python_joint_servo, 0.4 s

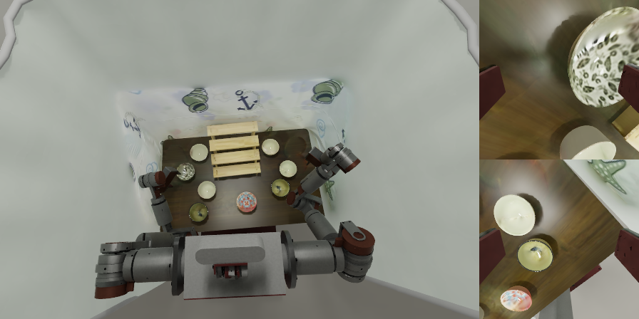R joints 134 -100 -61 -112 -45 140 -8, 390 -425 273, 2 -2 -100, -72 -70 1, 84. L joints -92 -109 88 -120 6 107 -44, 415 359 93, 25 -21 -95, 73 -60 32, 84. Camera 74 -34 1425, 32 0 -95, -4 -100 -1
right.servo_j([2.339, -1.737, -1.066, -1.959, -0.777, 2.437, -0.132])
right.gripper.move(0.084)
left.servo_j([-1.601, -1.907, 1.528, -2.092, 0.113, 1.861, -0.761])
left.gripper.move(0.084)

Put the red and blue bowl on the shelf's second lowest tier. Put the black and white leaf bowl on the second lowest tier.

right.servo_j([2.336, -1.733, -1.061, -1.961, -0.774, 2.436, -0.137])
left.servo_j([-1.602, -1.912, 1.534, -2.092, 0.118, 1.858, -0.765])
